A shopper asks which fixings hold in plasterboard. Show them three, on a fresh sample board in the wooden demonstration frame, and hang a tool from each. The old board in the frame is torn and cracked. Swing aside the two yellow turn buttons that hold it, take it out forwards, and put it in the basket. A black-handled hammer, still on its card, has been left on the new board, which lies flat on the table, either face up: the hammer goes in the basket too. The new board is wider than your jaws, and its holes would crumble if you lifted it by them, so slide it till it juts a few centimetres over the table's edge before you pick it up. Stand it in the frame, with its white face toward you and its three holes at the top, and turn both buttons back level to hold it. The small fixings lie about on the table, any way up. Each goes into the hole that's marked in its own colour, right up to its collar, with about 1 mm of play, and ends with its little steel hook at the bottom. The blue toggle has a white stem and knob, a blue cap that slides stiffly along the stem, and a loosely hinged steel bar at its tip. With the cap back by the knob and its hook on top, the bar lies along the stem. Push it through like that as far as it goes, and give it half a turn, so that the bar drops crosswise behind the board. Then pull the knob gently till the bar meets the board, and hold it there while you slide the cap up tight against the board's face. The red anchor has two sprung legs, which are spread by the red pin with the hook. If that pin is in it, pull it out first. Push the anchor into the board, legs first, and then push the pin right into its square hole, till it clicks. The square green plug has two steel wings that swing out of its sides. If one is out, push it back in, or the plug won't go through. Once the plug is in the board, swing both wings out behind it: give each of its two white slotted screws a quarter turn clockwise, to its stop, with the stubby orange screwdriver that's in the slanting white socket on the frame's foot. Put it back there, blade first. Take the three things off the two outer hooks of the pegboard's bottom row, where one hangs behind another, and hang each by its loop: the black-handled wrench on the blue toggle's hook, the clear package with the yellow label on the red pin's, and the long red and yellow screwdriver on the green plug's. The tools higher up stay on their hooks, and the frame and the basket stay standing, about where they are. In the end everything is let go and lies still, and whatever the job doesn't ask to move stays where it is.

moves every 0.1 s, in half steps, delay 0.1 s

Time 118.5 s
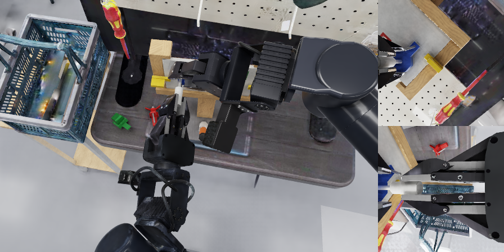C572 R494642323435568534430429508037e581597241 L493641312512499599430429508015e423642206

R500500502500500500515 L500500500500500500516
R500500502500500500515 L500500500500500500516
R498498500500500502511 L498502500500500500513
R496498499 L498504500
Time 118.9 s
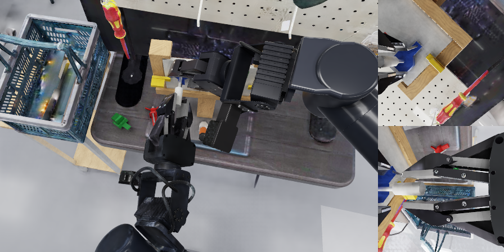C572 R494642324436568535429430508048e581597241 L494641311512499599430429508027e423642206

R498498498 L496506501
L496506501
L496506501
R518480486500498500500 L492510471499500504500
R538460474502496498500 L488514441497500507500
R534458475 L490518441495502507500
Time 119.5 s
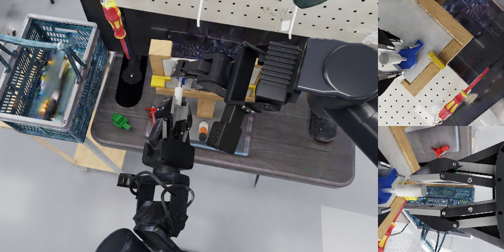C572 R498640322436569535429430508051e584596240 L493640308512498599431428507030e421642204

R516478470511488492500 L490530469494506520510
R509498462517480482500 L486542491493508534510
R502510461518476478474 L487542507493508538506
R499516464518476478474 L491538514495510538500
